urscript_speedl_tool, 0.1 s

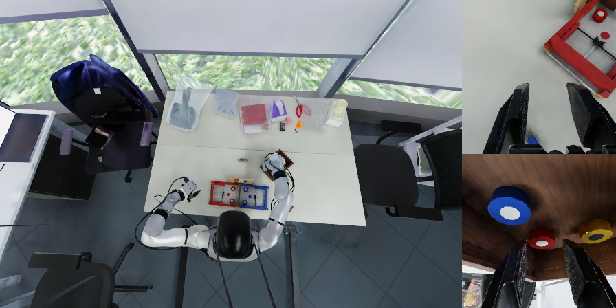R 303 1058 302, 43 89 12, -26 0 97, 33. L -169 1031 159, 56 71 43, 61 -1 -79, 37. Camera 1122, 1 95 32, 100 -1 0

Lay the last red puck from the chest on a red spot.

speedl(in_tool([0.000, 0.000, 0.000, 0.00, 0.00, 0.00]), a=5) # right
rq_move(168) # right
speedl(in_tool([0.000, 0.000, 0.000, 0.00, 0.00, 0.00]), a=5) # left
rq_move(140) # left
